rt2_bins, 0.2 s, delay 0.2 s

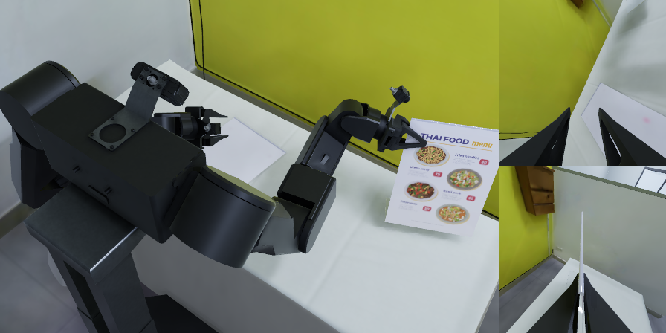R 557 -312 279, 35 -91 -22, -88 -41 26, 4. L 393 125 200, 84 -37 -40, -53 -41 -74, 44. Camera -344 -506 1153, 53 39 -75, 60 -80 0

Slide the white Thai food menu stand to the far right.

0 130 121 118 127 128 122 255 128 128 128 128 128 128 144
